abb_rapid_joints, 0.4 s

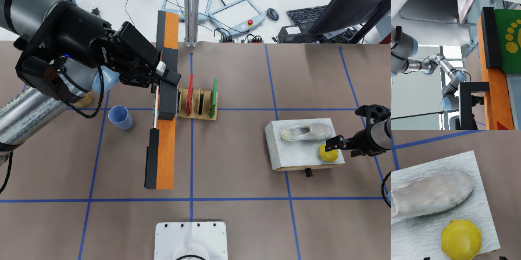R joints 50 -105 121 -73 122 62, 352 -527 156, 0 0 -100, -22 -97 0, 87. L joints -56 -140 -92 -192 -151 47, 380 29 549, -33 -90 -30, 10 28 -95, 15. Camera 191 -3 820, 35 -2 -94, -2 -100 2
T_ROB_R: MoveAbsJ [49.9,-105.2,121.3,-73.2,121.6,62.0], vmax, fine, tool0;
T_ROB_R: g_MoveTo 86.9;
T_ROB_L: MoveAbsJ [-56.1,-140.0,-91.6,-191.6,-150.6,46.6], vmax, fine, tool0;
T_ROB_L: g_MoveTo 15.4;

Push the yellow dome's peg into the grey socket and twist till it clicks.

T_ROB_R: MoveAbsJ [48.3,-103.4,116.4,-69.2,120.7,63.5], vmax, fine, tool0;
T_ROB_R: g_MoveTo 87.6;
T_ROB_L: g_MoveTo 0.0;
